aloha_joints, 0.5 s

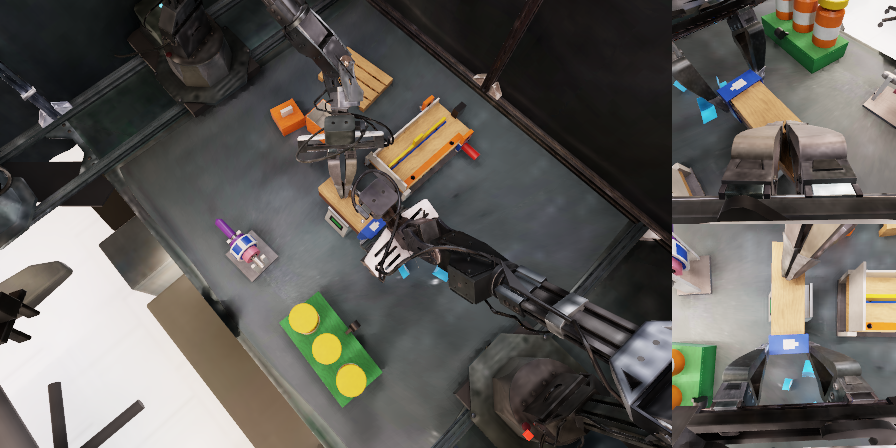R joints -2 0 44 20 13 -22, 2 -81 64, -5 52 -85, 100 3 -3, 47. L joints 20 14 31 -81 45 121, 4 8 97, -54 -64 -56, -77 64 1, 0. Camera -187 -190 793, 19 22 -96, 74 -67 -1
[0.352, 0.243, 0.541, -1.419, 0.786, 2.111, 0.00, -0.043, 0.000, 0.777, 0.348, 0.235, -0.381, 0.69]

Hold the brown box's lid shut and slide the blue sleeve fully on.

[0.351, 0.243, 0.541, -1.415, 0.787, 2.111, 0.00, -0.011, 0.030, 0.714, 0.064, 0.290, -0.058, 0.05]
